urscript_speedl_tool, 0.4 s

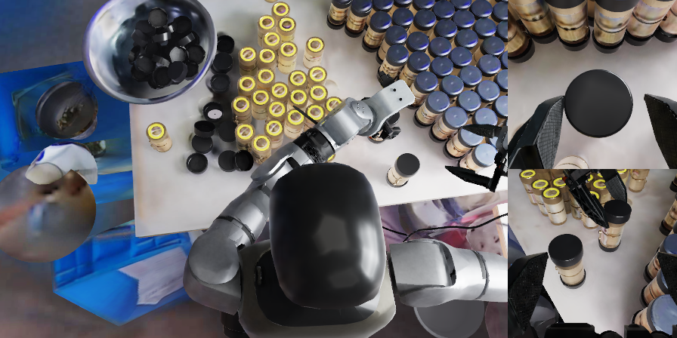R 364 789 278, -79 44 43, 48 1 87, 82. L 264 855 368, 62 72 31, 45 -1 -89, 57. Camera 949, -1 96 29, 100 1 0

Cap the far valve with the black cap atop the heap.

speedl(in_tool([0.000, 0.000, 0.000, 0.00, 0.00, 0.00]), a=5) # right
rq_move(1) # right
speedl(in_tool([0.011, 0.003, -0.011, -0.01, 0.02, 0.01]), a=5) # left
rq_move(76) # left
